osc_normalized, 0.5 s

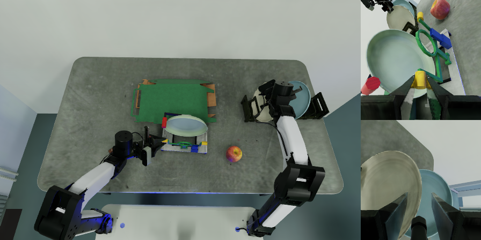R 530 -433 198, 69 -47 -55, 9 -70 71, 35. L 324 75 128, 42 -84 -35, -60 3 -80, 16. Camera 15 13 959, 44 -1 -90, 2 -100 2

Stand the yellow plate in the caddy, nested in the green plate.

[0.050, -0.030, -0.035, -0.013, -0.005, 0.009, 0.20, 0.000, 0.000, 0.000, 0.000, 0.000, 0.000, 1.00]
